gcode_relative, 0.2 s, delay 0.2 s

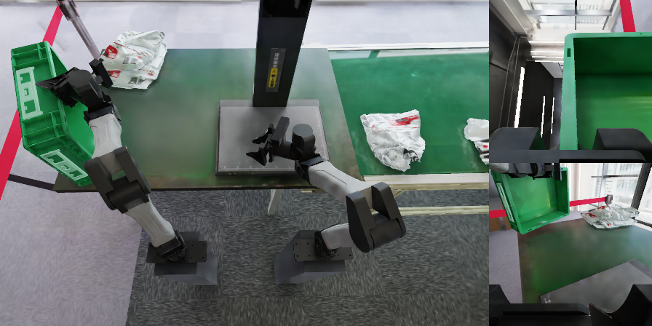R 318 -12 153, 40 90 -20, 91 -41 -2, 53. L 418 614 349, 50 87 5, 2 5 -100, 15. Camera -140 34 914, 47 -2 -88, -2 -100 1

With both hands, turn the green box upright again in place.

T1 G91 G1 X-3.9 Y29.4 Z-7.4 A0.8 B-0.3 C2.2 S58.7
T2 G91 G1 X6.8 Y-27.3 Z7.1 A-0.2 B0.1 C-3.4 S0.0
